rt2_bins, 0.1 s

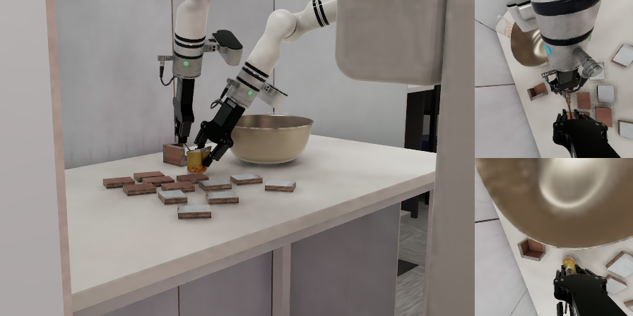R 483 -23 42, 37 38 -85, -93 8 -37, 33. L 487 36 99, 33 -16 -93, -82 43 -37, 26. Camera -524 913 326, 68 -70 -21, -72 -70 0

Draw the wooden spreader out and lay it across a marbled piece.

0 128 128 128 128 128 128 149 129 127 126 128 128 128 150
